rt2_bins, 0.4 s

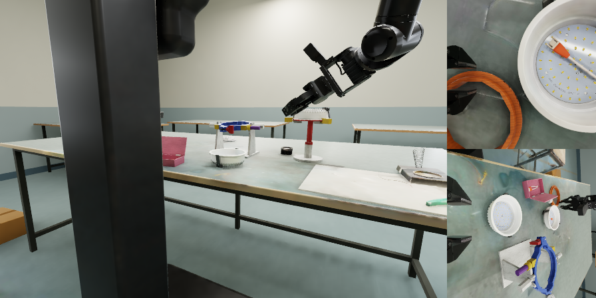R 270 -293 205, 14 81 -57, 99 -17 0, 39. L 280 434 37, 0 0 -100, -93 -36 0, 26. Camera -479 -451 212, 87 47 -18, 47 -88 0

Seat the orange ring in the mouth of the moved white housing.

0 128 128 128 128 128 128 160 128 128 122 126 126 126 193
